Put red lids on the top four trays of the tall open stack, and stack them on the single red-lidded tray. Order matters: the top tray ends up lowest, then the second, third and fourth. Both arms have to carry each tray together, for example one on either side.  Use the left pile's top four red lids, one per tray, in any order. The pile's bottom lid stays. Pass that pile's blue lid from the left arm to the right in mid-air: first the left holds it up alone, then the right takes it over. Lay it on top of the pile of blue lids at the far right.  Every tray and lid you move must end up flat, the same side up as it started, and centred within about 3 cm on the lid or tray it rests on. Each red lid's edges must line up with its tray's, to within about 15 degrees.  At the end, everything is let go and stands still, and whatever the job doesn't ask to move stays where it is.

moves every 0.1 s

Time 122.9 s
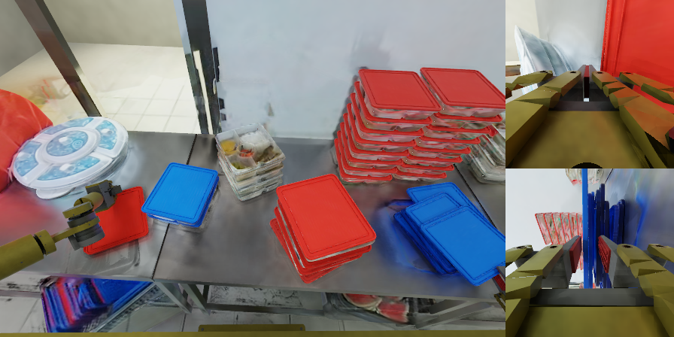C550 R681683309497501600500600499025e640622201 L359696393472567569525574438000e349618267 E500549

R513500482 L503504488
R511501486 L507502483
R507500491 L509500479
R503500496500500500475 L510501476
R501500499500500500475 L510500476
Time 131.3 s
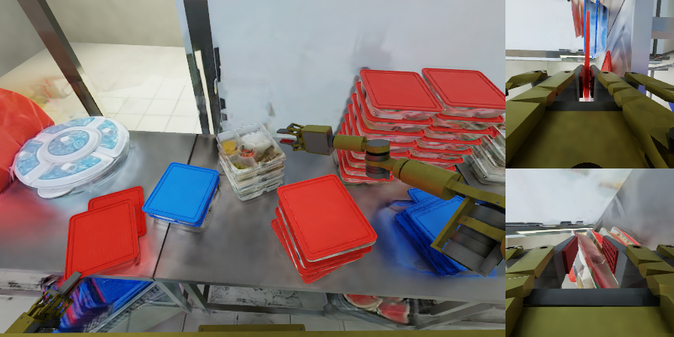C550 R525655427429541558531591474036e616599308 L374679305538500592500600500007e328606226 E500549

L488477502501489500494
L486480505502483499494
L484482508502479499494
L489484508502480499494
L494484509502483499494
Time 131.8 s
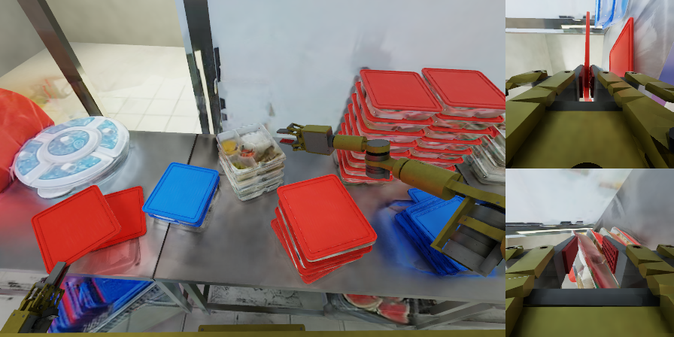C550 R525655427429541558531591474036e616599308 L367668309506496600500600504007e328605220 E500549

L503485510502489499494
L511486510501493500494
L525487511501499500494
L537487512501505499494
L548487514500511500494
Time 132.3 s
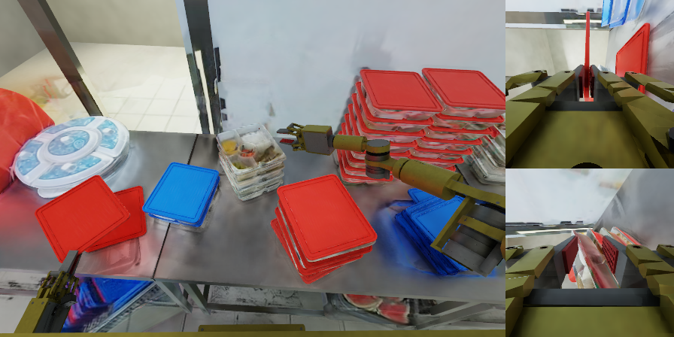C550 R525655427429541558531591474036e616599308 L380662315504495600501600505007e331608218 E500549

L557488514500516500494
L559487513501514500494
L559487513500512500494
L559486513500509500494
L559485512501506500494e518520492
